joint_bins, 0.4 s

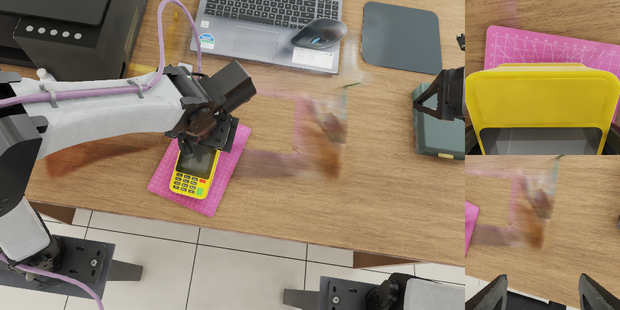R joints -7 84 89 -80 -18 -11, 298 -293 257, 28 27 -92, 15 -96 -24, 53. L joints -46 105 68 -40 -11 -38, 281 68 61, 28 -2 -96, -10 -99 -1, 76. Camera -3 8 714, 35 -1 -94, 14 -99 6

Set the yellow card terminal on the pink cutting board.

128 128 128 128 128 128 152 128 127 128 128 128 128 255
